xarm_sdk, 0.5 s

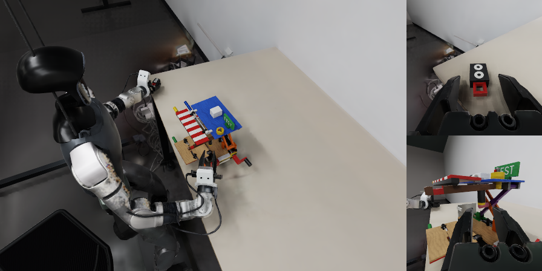R 325 -122 131, 48 83 29, 86 -51 3, 25. L 296 453 18, 68 67 -29, 70 -72 0, 52. Camera 117 -545 792, 26 58 -77, 92 -40 0
right.set_servo_cartesian([324.9, -121.7, 131.4, 6.8, -73.0, -127.0])
right.set_gripper_position(259)
left.set_servo_cartesian([295.6, 452.9, 18.0, -179.4, -73.2, 43.7])
left.set_gripper_position(540)

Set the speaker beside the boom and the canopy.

right.set_gripper_position(267)
left.set_servo_cartesian([301.3, 462.0, 17.3, -177.3, -73.8, 41.9])
left.set_gripper_position(542)
